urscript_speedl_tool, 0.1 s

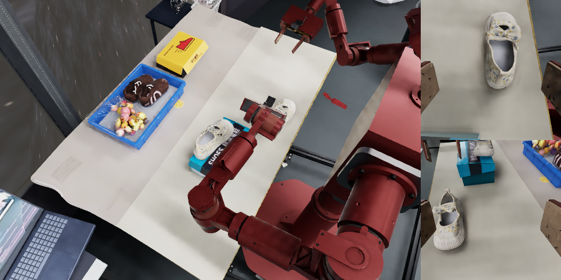R 290 827 951, -59 47 -65, -74 0 67, 74. L 209 898 679, 34 74 58, 86 0 -51, 74. Camera 1062, 0 85 53, 100 1 0

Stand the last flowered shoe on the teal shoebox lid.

speedl(in_tool([0.000, 0.000, 0.000, 0.00, 0.00, 0.00]), a=5) # right
rq_move(0) # right
speedl(in_tool([0.005, 0.059, 0.037, -0.02, 0.01, -0.01]), a=5) # left
rq_move(0) # left
